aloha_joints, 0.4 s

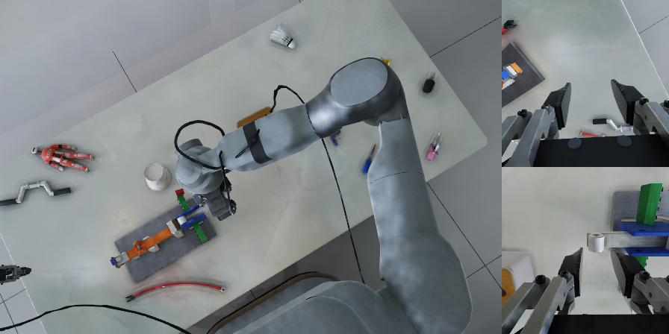R joints 21 68 -84 96 -16 12 -65, 380 -24 160, 1 1 -100, -3 100 0, 33. L joints -50 -40 139 -69 88 -27 -43, 443 476 189, 1 -24 -97, 46 86 -21, 44. Camera 143 0 1365, 21 -12 -97, -48 -88 0
[-0.873, -0.694, 2.430, -1.197, 1.543, -0.468, -0.750, 0.44, 0.366, 1.184, -1.468, 1.678, -0.277, 0.210, -1.134, 0.33]

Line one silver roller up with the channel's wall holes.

[-0.873, -0.694, 2.430, -1.197, 1.543, -0.468, -0.750, 0.44, 0.342, 1.195, -1.480, 1.658, -0.295, 0.207, -1.118, 0.34]
